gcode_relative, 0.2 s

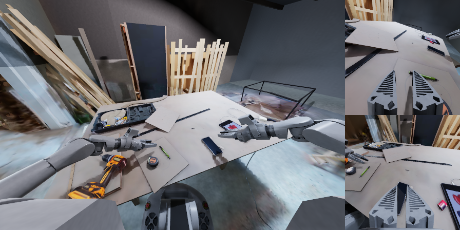R 363 -302 142, 57 51 -64, 67 -74 0, 29. L 367 178 53, 51 -64 -58, -66 -72 21, 59. Base. Camera -114 28 612, 84 0 -55, 0 -100 -1

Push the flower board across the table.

T1 G91 G1 X0.0 Y0.0 Z0.0 A0.0 B0.0 C0.0 S29.7
T2 G91 G1 X6.4 Y12.7 Z-1.1 A0.3 B0.1 C-0.6 S58.8
